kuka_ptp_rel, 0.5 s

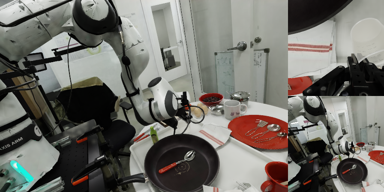R joints 13 71 -13 -100 -36 204 42, 642 106 86, 44 13 -89, -13 99 8, 7. Camera 259 -473 548, 28 90 -34, 89 -38 -27

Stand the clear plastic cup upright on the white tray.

PTP_REL {A1 -0.15, A2 0.67, A3 0.41, A4 0.60, A5 0.89, A6 -0.50, A7 -0.64}
GRIP(0.0)
